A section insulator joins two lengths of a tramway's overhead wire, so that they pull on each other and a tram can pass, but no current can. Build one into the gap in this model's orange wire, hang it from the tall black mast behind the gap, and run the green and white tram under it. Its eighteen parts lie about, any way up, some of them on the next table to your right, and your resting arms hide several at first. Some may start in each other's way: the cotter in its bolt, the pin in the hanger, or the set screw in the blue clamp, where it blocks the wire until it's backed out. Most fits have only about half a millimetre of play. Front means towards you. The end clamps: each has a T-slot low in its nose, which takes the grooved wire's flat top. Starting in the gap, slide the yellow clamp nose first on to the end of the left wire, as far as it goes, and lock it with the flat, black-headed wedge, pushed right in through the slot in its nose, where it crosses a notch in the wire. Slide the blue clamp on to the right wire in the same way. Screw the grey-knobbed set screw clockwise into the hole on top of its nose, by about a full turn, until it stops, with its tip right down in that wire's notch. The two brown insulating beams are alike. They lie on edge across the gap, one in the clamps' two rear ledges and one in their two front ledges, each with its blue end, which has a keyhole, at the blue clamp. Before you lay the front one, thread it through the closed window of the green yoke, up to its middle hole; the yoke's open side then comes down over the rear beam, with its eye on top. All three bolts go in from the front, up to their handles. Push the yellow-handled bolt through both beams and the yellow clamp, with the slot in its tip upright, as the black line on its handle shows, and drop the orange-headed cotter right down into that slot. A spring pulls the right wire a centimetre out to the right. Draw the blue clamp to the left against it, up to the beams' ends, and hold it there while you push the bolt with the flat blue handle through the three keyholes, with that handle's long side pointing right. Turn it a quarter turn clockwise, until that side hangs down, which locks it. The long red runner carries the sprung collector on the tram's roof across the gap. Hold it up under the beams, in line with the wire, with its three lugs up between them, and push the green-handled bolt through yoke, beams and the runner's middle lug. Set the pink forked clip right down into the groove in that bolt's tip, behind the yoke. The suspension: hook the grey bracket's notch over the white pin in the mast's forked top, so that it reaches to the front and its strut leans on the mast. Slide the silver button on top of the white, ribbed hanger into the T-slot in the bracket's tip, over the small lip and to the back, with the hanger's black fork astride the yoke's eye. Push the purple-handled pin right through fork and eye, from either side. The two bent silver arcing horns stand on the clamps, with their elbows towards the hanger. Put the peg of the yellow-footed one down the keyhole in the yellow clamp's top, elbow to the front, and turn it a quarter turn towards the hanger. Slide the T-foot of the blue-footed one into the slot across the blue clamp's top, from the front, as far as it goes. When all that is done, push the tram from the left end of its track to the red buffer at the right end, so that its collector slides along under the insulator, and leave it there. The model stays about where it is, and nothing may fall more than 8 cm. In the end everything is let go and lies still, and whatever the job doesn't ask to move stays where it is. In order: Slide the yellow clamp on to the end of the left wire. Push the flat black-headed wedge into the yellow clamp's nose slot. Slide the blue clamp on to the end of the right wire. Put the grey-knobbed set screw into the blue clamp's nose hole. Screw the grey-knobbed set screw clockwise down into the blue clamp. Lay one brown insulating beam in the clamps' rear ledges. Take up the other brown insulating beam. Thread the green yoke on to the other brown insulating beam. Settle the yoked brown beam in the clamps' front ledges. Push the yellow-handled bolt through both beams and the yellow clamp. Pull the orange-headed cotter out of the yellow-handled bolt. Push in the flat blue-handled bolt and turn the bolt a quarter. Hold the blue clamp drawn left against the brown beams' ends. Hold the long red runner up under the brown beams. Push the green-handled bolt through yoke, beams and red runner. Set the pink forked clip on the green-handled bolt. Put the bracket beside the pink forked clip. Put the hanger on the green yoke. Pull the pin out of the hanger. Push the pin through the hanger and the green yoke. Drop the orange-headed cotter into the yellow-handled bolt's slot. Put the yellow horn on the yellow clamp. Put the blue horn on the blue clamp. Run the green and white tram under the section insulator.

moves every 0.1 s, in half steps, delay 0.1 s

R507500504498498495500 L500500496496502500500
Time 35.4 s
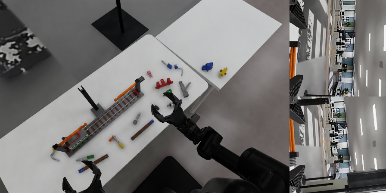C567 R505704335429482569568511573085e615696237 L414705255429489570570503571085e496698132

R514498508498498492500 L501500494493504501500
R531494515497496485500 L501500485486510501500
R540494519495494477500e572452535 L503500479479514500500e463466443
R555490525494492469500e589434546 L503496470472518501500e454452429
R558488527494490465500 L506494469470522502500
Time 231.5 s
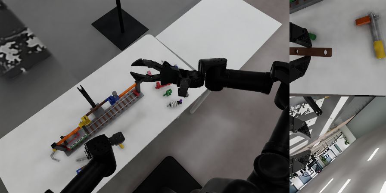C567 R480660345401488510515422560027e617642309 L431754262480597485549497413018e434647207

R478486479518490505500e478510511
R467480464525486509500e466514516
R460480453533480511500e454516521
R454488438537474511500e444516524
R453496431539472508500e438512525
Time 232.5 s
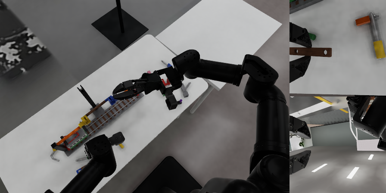C567 R463662315410487458508401512027e593646317 L431754262480597485549497413018e434647207

R483544456533474493500e440486510
R490538469526478494500e450486507
R493530480519484494500e461488504
R496518491512492495500e478492502
R498506499e491496500
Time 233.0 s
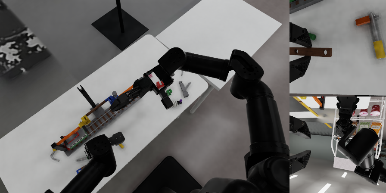C567 R460672305420504440503401489027e581643319 L431754262480597485549497413018e434647207

hold
hold
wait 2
R499506497501498498500e496500500
R499516493506494497500e484496500
R500532488516488493500e471490502
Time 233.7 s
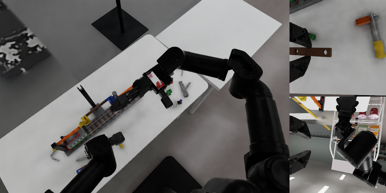C567 R460673305421507439502401486027e579642320 L431754262480597485549497413018e434647207

R502544488524482490500e458484502
R504554493529478484500e447478501
R507560504534478480500e437470498
R512560520538478477500e435464494
R520560538540480472500e432458490
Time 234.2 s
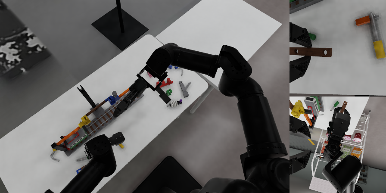C567 R462688303436534431493408462027e567637319 L431754262480597485549497413018e434647207

R524550556542484469500e431454485
R527534572543488467500e434452482
R528516582542492469500e437452477
R524496584540496472500e445454476
R524486584537500475500e453458477
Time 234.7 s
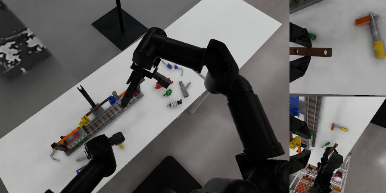C567 R470698319460573445476434429027e551626315 L431754262480597485549497413018e434647207

R519476570529504480500e461464479
R516478554522504485500e473474483
R509484534514502492500e483484489
R502492513e493494496
hold
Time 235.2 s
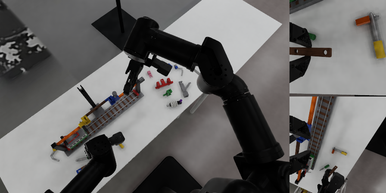C567 R474694333471588462467454418027e543619311 L431754262480597485549497413018e434647207

hold
hold
hold
R504510500501500498500e500504500
R521536507506496489500e494512499
R543572517514488478500e486522497
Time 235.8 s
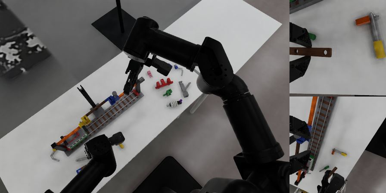C567 R475695334473589463467455417027e543620311 L431754262480597485549497413018e434647207

R564602524520480468500e479534493
R583618527524472461500e475542491
R597624535528466454500e474550488
R606620540528458449500e474556486
R605610537526452448500e473560483
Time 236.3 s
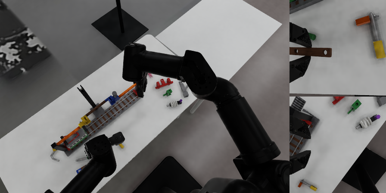C567 R494721343509598482477484404027e538629309 L431754262480597485549497413018e434647207

R602598538524448447500e477560483
R592582537522446448500e479560480
R575568530518444451500e482556479
R561554527515446456500e486552481
R545544518510452460500e490546481
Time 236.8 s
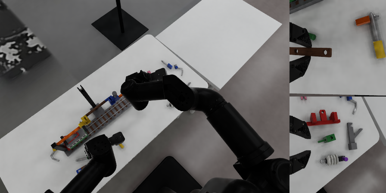C567 R515740354550585517522507403027e533642304 L431754262480597485549497413018e434647207

R532536513508460465500e490540481
R519528506505468475500e493530484
R512516502501480485500e497516494
R506506501501492494500e499506497
hold
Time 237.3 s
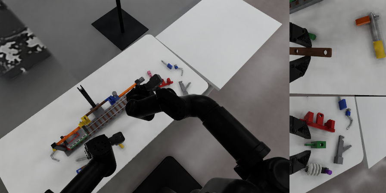C567 R521747357560571536549504413027e531650301 L431754262480597485549497413018e434647207

hold
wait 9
R504508502
R505516503
R507518504
R504510502
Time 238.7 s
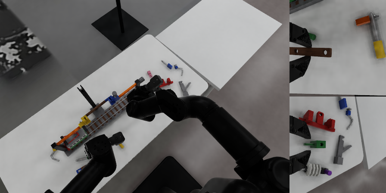C567 R522749357560571537549504413027e531651301 L431754262480597485549497413018e434647207

R504508502
R503510504
R504514505
R504514505
R504508502
